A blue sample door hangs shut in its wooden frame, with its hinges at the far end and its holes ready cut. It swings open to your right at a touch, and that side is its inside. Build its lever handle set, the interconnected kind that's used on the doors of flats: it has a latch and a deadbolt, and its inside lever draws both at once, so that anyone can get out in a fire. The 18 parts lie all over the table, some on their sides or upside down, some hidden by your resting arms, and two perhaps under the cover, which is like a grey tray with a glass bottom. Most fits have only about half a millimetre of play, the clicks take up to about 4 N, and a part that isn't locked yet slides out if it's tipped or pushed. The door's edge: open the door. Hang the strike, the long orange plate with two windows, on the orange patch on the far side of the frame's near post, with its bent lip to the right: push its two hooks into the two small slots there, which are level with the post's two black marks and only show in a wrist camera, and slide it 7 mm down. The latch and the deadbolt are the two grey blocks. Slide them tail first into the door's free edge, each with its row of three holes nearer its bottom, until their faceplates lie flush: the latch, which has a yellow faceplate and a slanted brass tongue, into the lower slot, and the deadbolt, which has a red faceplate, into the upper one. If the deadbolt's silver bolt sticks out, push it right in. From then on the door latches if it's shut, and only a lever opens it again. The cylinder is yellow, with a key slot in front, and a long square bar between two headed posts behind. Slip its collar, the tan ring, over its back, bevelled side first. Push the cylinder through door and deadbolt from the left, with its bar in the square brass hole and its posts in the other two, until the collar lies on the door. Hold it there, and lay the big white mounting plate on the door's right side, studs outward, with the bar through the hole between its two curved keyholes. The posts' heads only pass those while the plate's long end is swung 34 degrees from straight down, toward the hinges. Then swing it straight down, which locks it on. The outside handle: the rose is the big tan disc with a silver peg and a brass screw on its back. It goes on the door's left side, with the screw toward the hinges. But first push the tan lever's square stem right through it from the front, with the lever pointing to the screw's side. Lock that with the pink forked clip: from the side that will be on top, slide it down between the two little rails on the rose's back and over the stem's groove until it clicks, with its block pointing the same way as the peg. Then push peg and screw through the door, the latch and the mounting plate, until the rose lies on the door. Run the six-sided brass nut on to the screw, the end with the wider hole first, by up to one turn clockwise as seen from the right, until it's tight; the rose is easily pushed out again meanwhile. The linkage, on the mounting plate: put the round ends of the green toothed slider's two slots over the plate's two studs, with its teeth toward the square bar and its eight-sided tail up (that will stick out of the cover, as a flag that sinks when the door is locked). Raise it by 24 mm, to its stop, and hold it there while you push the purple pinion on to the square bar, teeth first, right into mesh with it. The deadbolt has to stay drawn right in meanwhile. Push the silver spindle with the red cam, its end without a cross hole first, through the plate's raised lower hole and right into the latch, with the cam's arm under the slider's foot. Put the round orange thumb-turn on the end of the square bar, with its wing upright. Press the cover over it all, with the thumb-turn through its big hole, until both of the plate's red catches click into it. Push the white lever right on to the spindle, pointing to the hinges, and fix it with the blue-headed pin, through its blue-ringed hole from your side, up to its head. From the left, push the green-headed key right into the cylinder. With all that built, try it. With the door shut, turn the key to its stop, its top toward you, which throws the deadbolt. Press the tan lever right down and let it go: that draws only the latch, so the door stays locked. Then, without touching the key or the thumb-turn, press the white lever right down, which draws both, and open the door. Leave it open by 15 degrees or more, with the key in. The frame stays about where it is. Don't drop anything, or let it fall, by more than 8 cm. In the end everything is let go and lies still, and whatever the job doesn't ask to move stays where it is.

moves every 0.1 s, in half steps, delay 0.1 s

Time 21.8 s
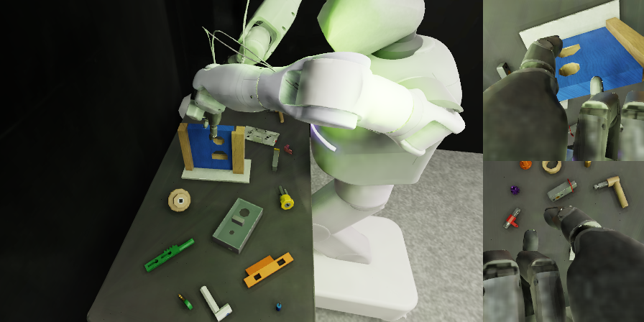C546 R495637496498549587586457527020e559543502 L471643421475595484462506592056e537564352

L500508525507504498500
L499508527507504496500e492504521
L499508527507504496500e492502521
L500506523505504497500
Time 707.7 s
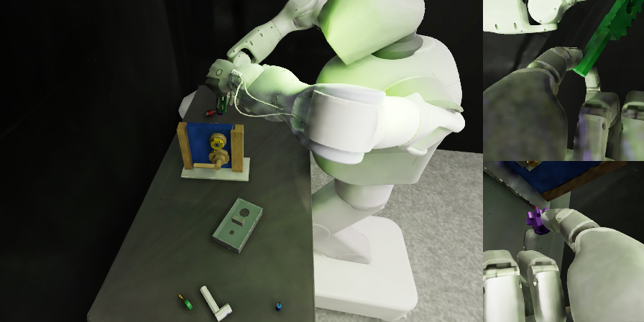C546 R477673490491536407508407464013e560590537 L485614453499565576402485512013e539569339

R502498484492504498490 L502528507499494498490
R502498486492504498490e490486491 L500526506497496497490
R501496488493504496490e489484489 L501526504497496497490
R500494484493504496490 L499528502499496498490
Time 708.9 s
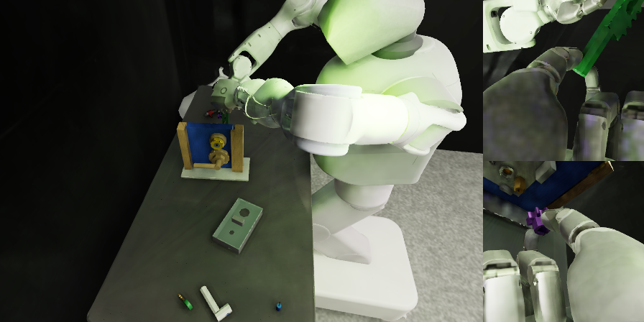C546 R478670480485520403498402480013e557588535 L485632455494570571400491500013e534573347

R502496484491504496490 L499528502497496497490e494492521
R502496484493506496490 L499528502497496497490e493490525
R502498484493506496490 L501524504498496499490
R501498488493504496490e492492492 L501522502498496499490
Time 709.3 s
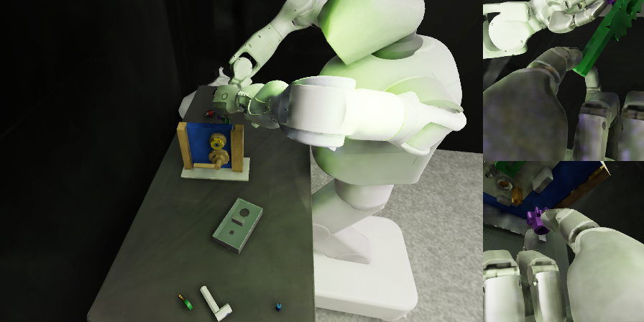C546 R479669477482515403495401486013e557588535 L485638456493572569400494497013e533572351

R501498490495502497490e490490491 L499520502497496497490
R500496485494502498490 L499518502
R502496486494504498490 L500518500
R501498488495504497490 L501516498e498494514
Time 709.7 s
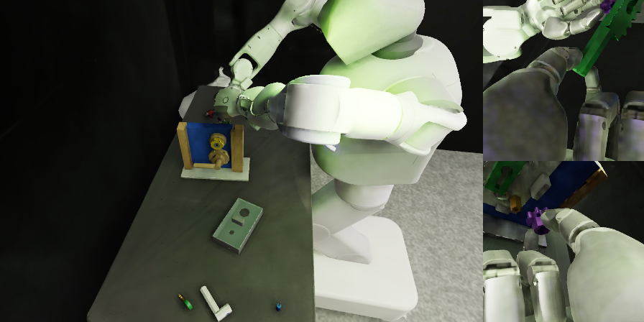C546 R479669474481511402492401490013e556588534 L485642456493573568400495495013e532573353

R498498491495502497490 L500514500500498500490e498490516
R500500492496502499490 L499510502
R501498490496502499490 L500512500
R500498492497502497490e492492492 L501510498498498499490
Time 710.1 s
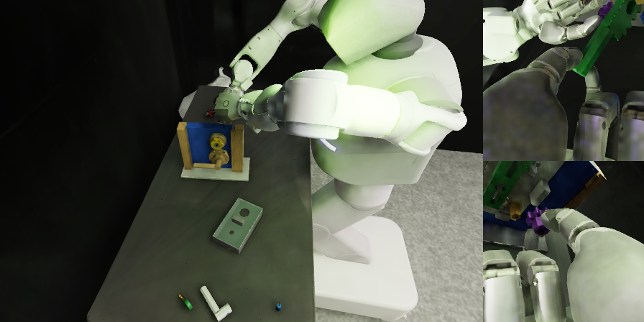C546 R479668472479508402491401494013e555588534 L485645456492573568400495494013e532573355

R501500496e492490492 L500506500
R499500496 L498506499
R500500494 L499506498
R500500494 L501506498
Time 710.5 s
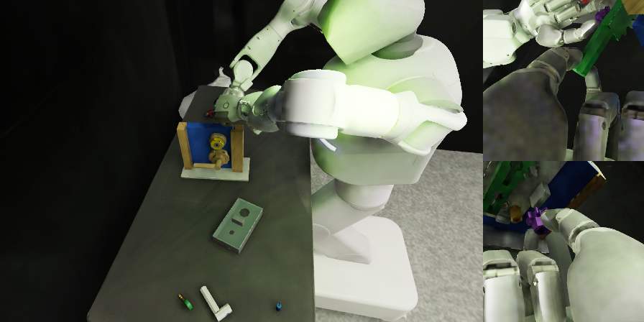C546 R479668471479507403490401495013e554587533 L485647455492574567400495493013e531573355

R499500496 L500506500
R497500495 L500508500
R498500493 L501508498
R500500494 L501506498
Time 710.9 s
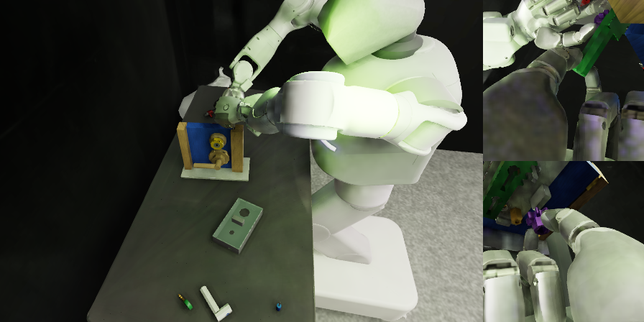C546 R479668470479507403490401495013e554587532 L485648455492574567400495493013e531574356

R500500494 L500506500
R500500494e492492492 L498506499
R500500494e492492490 L499506498
R500500494 L501506498
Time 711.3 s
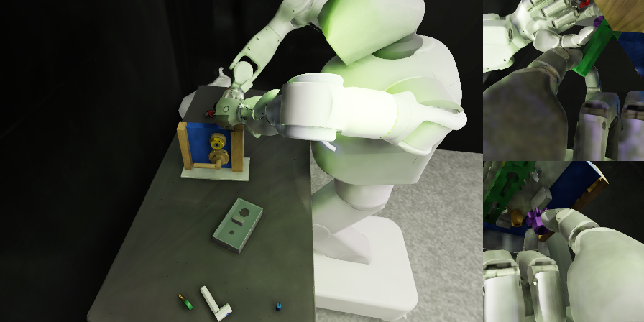C546 R479668468479507403490401495013e553586531 L485649454492574567400495493013e531575356

L501506498
hold
hold
hold
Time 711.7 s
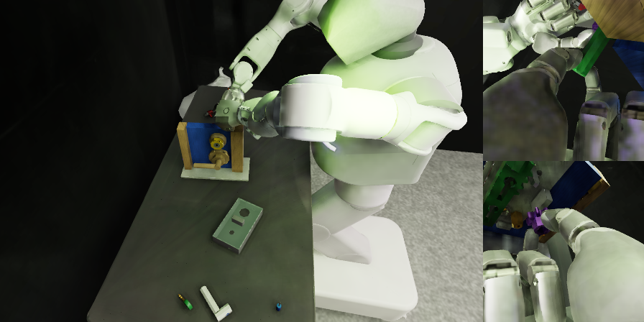C546 R479668468479507403490401495013e553586531 L485651454492574567400495493013e531576355

hold
L500502500
L501504498
L501506498
L501506498
L501506498
L501506498
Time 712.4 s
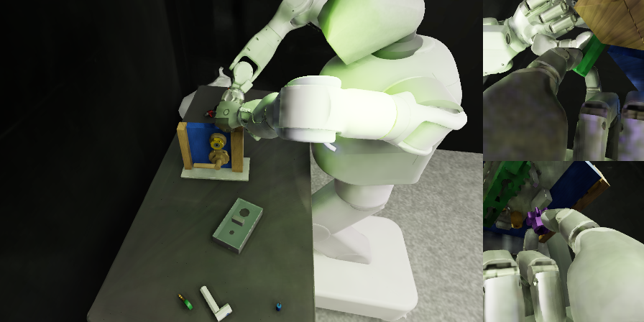C546 R479668468479507403490401495013e553586531 L485652454492574567400495493013e531576355

L501508496
L499506496499498502490
hold
hold
